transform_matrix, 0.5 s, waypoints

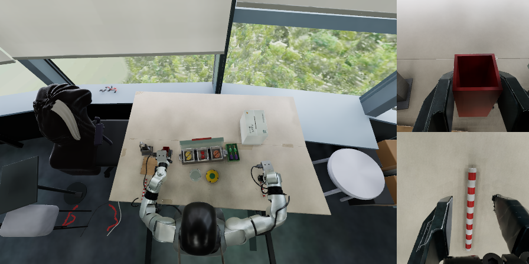R 256 -345 47, 19 3 -98, 13 -99 -1, 39. L 393 207 89, 93 1 -37, 1 -100 0, 34. Camera 62 0 1050, 43 2 -90, 3 -100 -1
right matrix: 0.973 0.132 0.191 0.256 0.128 -0.991 0.031 -0.345 0.194 -0.006 -0.981 0.047; gripper: 0.039
left matrix: 0.367 0.011 0.930 0.393 0.000 -1.000 0.012 0.207 0.930 -0.005 -0.367 0.089; gripper: 0.034

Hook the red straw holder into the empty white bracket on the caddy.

right matrix: 0.973 0.132 0.190 0.256 0.128 -0.991 0.033 -0.345 0.193 -0.007 -0.981 0.047; gripper: 0.040
left matrix: 0.352 0.098 0.931 0.367 0.034 -0.995 0.092 0.196 0.936 -0.001 -0.353 0.092; gripper: 0.023
